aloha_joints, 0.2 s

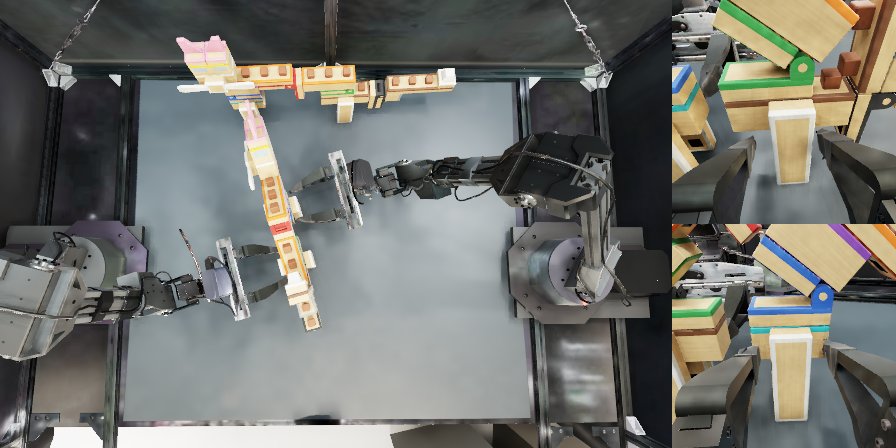R joints -31 38 26 -50 -71 19, 126 59 80, -28 96 1, 96 28 0, 48. L joints -17 21 66 -34 -75 4, 11 92 62, 29 -94 -19, -96 -29 -1, 48. Camera 0 0 850, 11 -2 -99, 0 -100 2
[-0.302, 0.358, 1.158, -0.593, -1.304, 0.063, 0.89, -0.541, 0.661, 0.448, -0.880, -1.248, 0.328, 0.89]

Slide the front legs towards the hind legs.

[-0.319, 0.344, 1.174, -0.594, -1.310, 0.061, 0.92, -0.554, 0.654, 0.463, -0.887, -1.253, 0.324, 0.91]
